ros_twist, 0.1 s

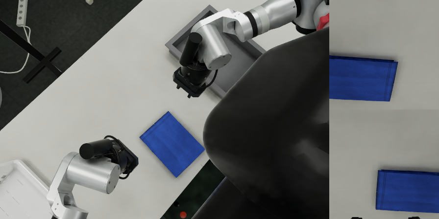R 292 -151 183, 0 27 -96, -100 -3 0, 39. L 287 143 182, 1 -27 -96, 100 2 0, 39. Camera 176 81 922, 16 -17 -97, -73 -68 0

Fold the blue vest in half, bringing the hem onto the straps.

right_twist: {linear: {x: 0.006, y: -0.001, z: 0.002}, angular: {x: 0.00, y: 0.00, z: 0.00}}
right_gripper: {position: 0.040}
left_twist: {linear: {x: -0.005, y: 0.002, z: 0.001}, angular: {x: 0.00, y: 0.00, z: 0.00}}
left_gripper: {position: 0.040}
